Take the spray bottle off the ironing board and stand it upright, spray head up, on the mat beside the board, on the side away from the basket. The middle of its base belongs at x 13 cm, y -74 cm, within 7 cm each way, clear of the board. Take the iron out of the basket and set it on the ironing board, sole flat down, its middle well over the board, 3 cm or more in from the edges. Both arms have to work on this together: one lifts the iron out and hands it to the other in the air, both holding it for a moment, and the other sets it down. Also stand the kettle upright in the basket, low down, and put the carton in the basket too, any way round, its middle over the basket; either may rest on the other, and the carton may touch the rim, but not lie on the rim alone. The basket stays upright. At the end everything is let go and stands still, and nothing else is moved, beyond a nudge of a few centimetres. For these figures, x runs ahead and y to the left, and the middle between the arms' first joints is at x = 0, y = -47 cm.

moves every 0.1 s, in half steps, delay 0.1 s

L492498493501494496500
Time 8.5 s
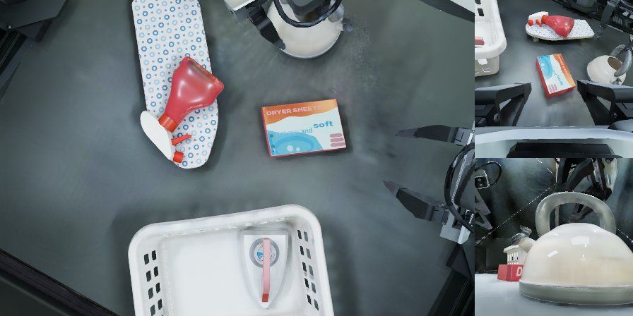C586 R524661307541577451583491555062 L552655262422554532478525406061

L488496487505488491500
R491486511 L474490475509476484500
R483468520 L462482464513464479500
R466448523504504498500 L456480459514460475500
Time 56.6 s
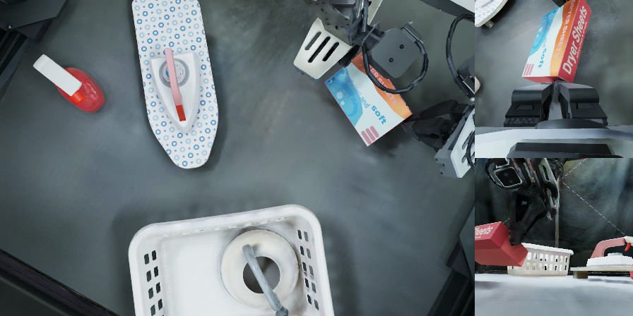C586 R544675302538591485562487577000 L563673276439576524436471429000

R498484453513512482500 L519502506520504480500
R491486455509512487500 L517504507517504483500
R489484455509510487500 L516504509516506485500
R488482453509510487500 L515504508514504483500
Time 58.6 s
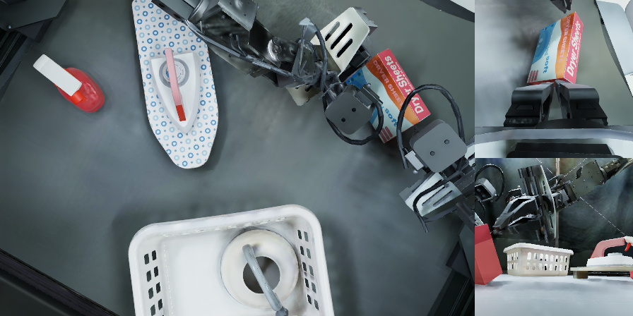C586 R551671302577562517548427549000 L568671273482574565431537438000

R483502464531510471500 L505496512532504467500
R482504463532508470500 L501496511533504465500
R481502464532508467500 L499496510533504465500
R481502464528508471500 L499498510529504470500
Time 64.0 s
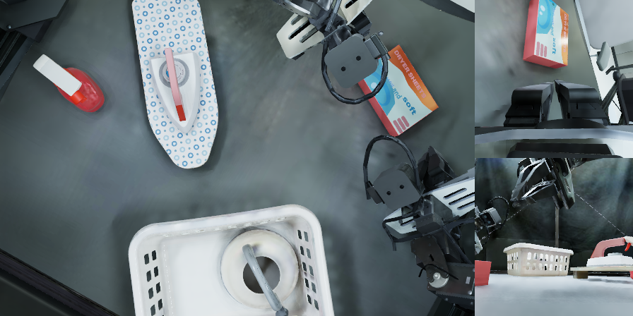C586 R546662308561579491573449546000 L576676267517558579442571460000

R502552507475504502500
R502552504480502501500
R503546505486500504500
R505544507490498502500
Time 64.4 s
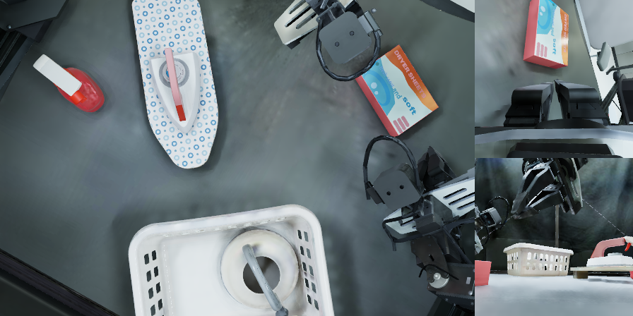C586 R546667309560577477575456549000 L575676267517558579441571460000

R503542505493496502500
R503542505493496502500
R502540507494498500500
R502540510
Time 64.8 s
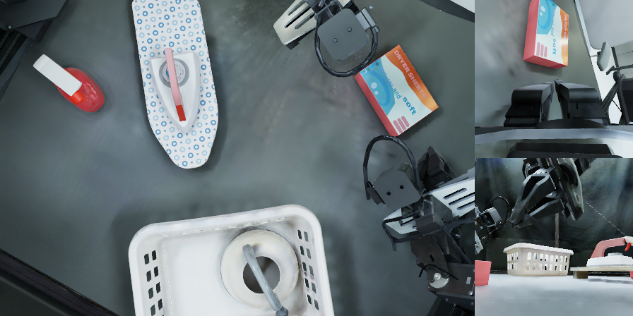C586 R546670309560576473575458550000 L575676267517558579441571460000

R502540510494496500500
R502536507
R503528508
R502526507
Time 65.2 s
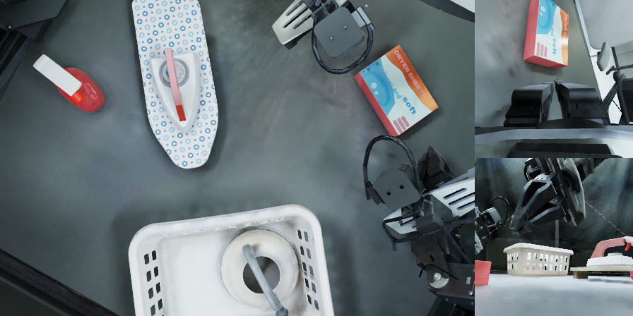C586 R546673309561574471575459552000 L575676267517558579441571460000

R502524507
R502524507
R502524507
R502518504
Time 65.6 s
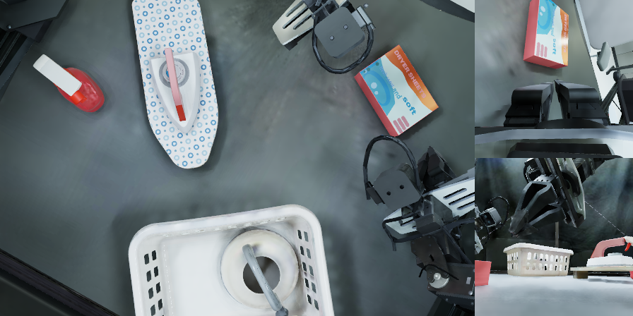C586 R546674309561574471575459552000 L575676267517558579441571460000

R502510504
R502504501
hold
hold
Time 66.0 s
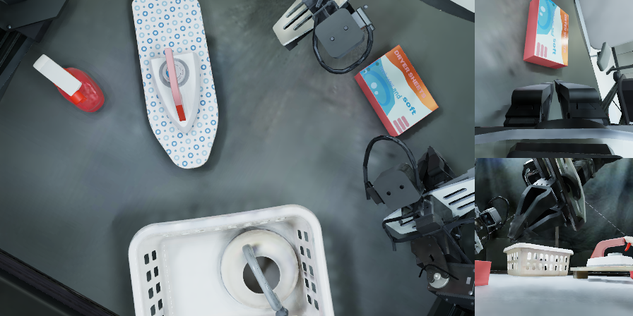C586 R546676310560575472575459553000 L575676267517558579441571460000

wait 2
R507514495 L501514508
R514530491 L503528518
R522542484 L505544528
R529538483 L512548535
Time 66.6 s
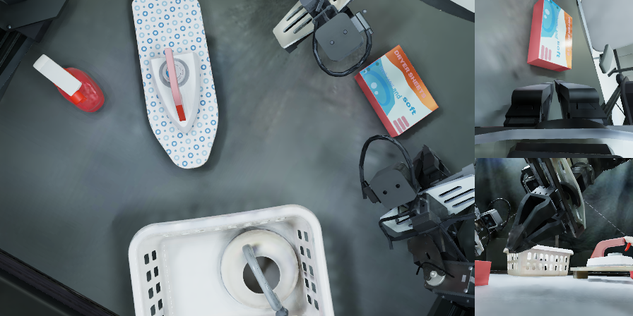C586 R547680310559576473575460553000 L574679268515559580441570459000

R528532480 L514546533
R521518479 L513532522
R521504473 L508522521
R521498470 L504514522
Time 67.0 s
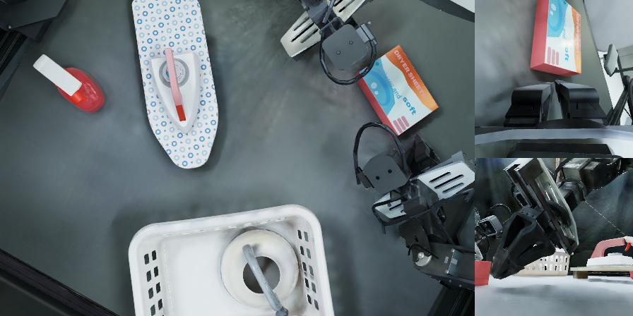C586 R550687309560576473575460553000 L574685273515559580441570459000

R518494470 L506510521
R515490471 L501508517
R515490473 L497504516
R515488473 L497504516
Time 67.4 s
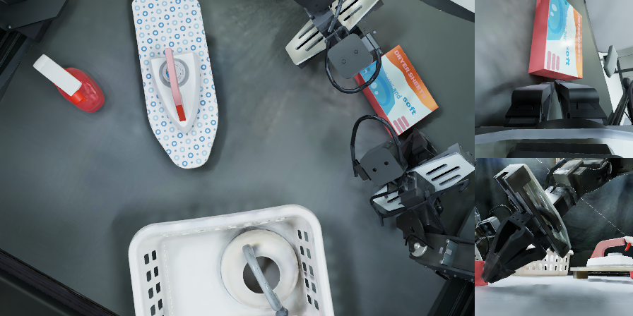C586 R552688306560576473575460553000 L574686275515558580442571459000

R513488476 L501504511
R511488475 L498504511
R512488474 L497504513
R510488477 L499502513
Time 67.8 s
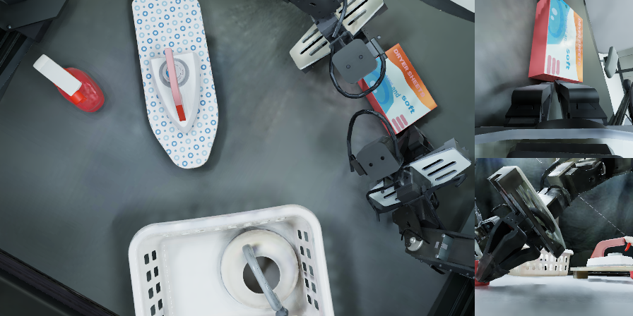C586 R553688305560576473574460553000 L572686277515558580442570460000

R507488480 L503502508
R506488484 L505504504
R506488484 L503502503
R505488483 L505502504
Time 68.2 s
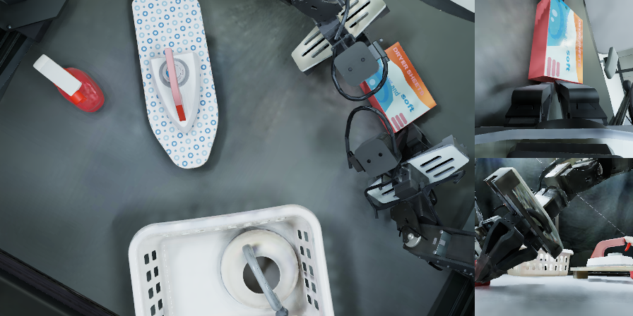C586 R554689304560576473575460553000 L572686278516558580442570460000

R505486483 L503502503
R503488484
R502490486
R502490486
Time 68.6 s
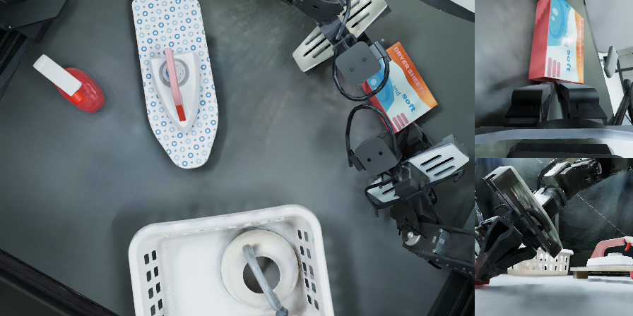C586 R555688304560575473574460553000 L572687278517559579442571460000

R501492487
R501492487
R501494487
R501494490
R499496489
R499496489
R499496489
R499496489
R499496489
R499496489
R499496489
R499496489
R499496489
R501496487 L497500503
R502496486 L496500505
R499478483496502505500 L495482503498498506500
R492460482492500509500 L490462502494496510500
R487450481487498515500 L485452502489494519500
R489436482483496517500 L483452501486492525500
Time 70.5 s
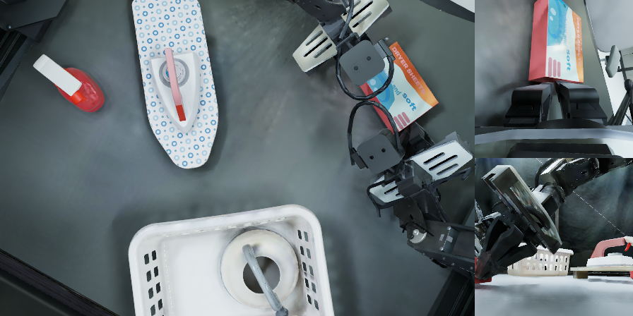C586 R553687303556578472576466555000 L572684278514562577440568457000

R489438482479494521500 L482462500481492531500
R488444484475494526500 L482468500477490536500
R486448482472494526500 L479472500476490537500
R486448482471492527500 L477474499474490539500
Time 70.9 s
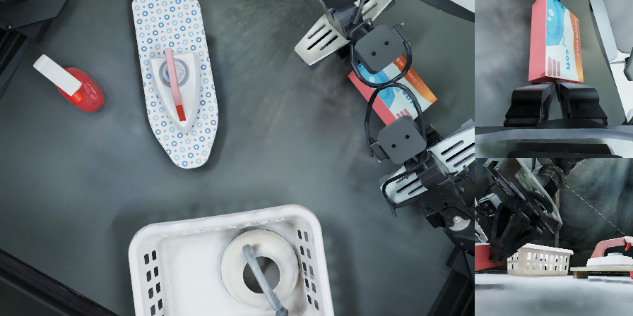C586 R549682302543583464578487562000 L570678278500573569432550447000

R486452482469490526500 L479476497474490539500
R488456484468490528500 L477478496474490539500
R490464484470492525500 L477482496475492534500
R492472485472492523500 L476484497477494533500
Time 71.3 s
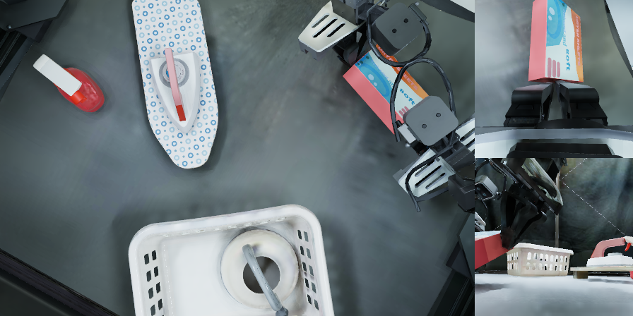C586 R545676300530583453575511566000 L567675278481581556427527437000

R495482488474492520500 L476484497479494530500
R496484489477494517500 L476484497483498528500
R498488490480494514500 L474484499485500527500
R498490493481494513500 L474486499486498525500
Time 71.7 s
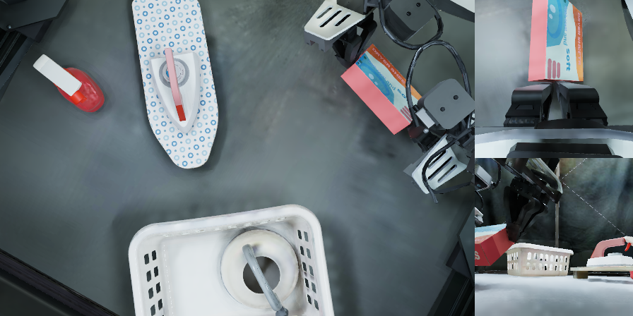C586 R543673298521580444570528566000 L566674277470584545427510432000

R500492494482494511500 L475484502487500524500
R501492498484494512500 L476482503489502525500
R501492498484494512500 L476482506490502523500
R502496504484494512500 L476480509490502523500
